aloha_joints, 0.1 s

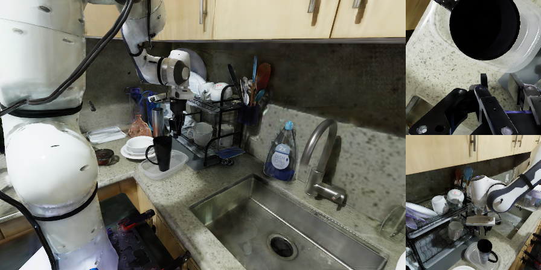R joints 1 10 29 -125 -5 128 91, 457 261 344, -9 -3 -100, 85 52 -10, 28. Camera -11 -401 705, 63 66 -41, 74 -68 3
[0.012, 0.171, 0.508, -2.183, -0.091, 2.240, 1.583, 0.33]

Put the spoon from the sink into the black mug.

[-0.103, 0.067, 0.453, -2.373, 0.023, 2.339, 1.285, 0.33]
